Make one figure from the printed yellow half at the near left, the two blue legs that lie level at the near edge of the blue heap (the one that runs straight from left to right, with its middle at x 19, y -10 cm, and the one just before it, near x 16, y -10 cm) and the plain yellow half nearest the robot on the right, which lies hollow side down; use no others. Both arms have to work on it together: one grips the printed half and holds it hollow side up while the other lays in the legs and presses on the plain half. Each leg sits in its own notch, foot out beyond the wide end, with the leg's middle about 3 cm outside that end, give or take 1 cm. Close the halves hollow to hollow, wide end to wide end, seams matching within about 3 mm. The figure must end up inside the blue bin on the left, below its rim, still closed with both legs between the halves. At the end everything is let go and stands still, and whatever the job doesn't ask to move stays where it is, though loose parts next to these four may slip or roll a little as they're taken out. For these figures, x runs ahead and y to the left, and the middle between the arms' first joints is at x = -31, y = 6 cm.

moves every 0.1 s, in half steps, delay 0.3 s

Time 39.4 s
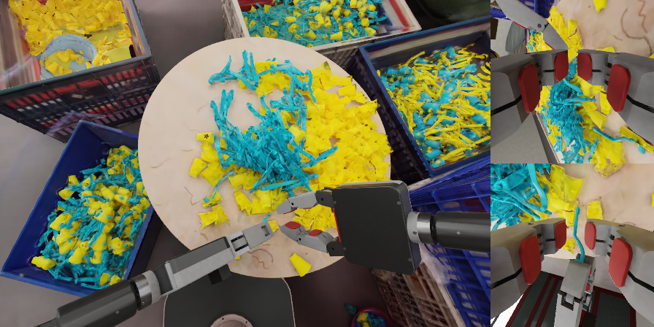C573 R535640261444582508523525406032e626569203 L522638252576556532453582467016e411582167

R496504500492504495500 L494504505469466467500
R494504498492502495500 L496504506469466465500
R494504500492502497500 L494504505467468465500
R494504500492502497500 L494504505467470465500
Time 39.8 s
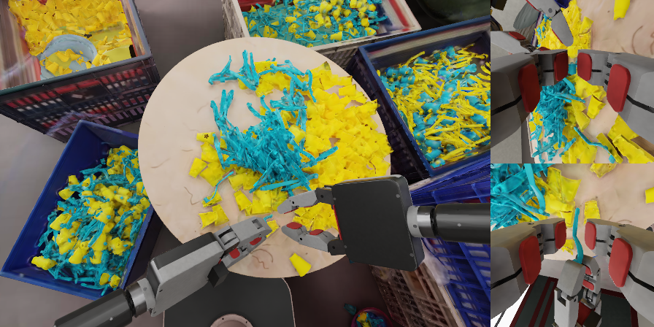C573 R535641260447585504521518404032e623567207 L521637254579547541482580443016e414584158

R494510500 L494504505467470463500
R490514499 L496502506467472461500
R490516499 L496502506471476463500
R492516501 L496504506473478464500
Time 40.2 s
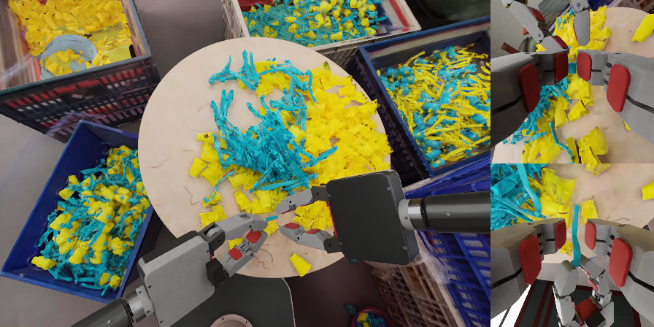C573 R534642260449586501520513403032e620565210 L520637255579536549518563425016e415585152

R494512500 L496504504480486474500
R496506498 L496502504487492487500
L498498502495496494500
hold
